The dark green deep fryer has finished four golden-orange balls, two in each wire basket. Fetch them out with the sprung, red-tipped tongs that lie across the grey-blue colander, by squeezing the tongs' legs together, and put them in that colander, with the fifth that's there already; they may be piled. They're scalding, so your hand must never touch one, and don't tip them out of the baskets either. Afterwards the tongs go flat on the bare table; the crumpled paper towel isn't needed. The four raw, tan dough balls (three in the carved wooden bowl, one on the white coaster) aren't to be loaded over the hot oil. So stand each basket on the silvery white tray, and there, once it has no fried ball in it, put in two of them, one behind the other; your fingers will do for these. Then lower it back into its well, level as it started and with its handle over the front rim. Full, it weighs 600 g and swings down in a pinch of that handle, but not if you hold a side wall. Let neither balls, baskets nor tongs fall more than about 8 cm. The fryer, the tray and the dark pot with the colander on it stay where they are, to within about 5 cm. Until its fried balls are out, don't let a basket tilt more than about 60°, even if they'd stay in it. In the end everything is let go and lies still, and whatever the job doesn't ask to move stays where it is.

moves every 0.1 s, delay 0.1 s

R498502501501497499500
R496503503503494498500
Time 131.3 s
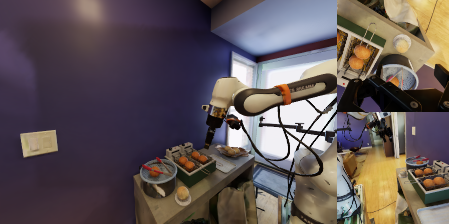C507 R551565391485597520454512412087e672495331

R489508507507486494500
R483512511511478491500
R474516515516470488500
R467519517518464486500
R463521519519461485500
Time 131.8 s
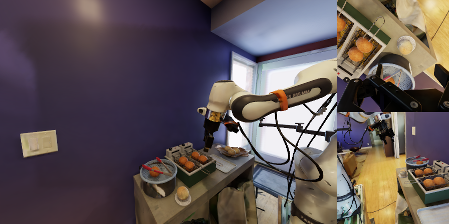C507 R548569394489595529476526406087e668494334

R461521519519459484500
R461521520520459483500
R461520519520458483500
R460520519520458483500
R461519519519458483500
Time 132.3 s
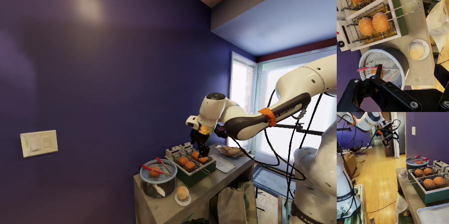C507 R535579401488586549536550421087e655490341

R461519521519459483500
R461519522520459483500
R461519522520459484500
R461520521519459484500
R461520520519459483500
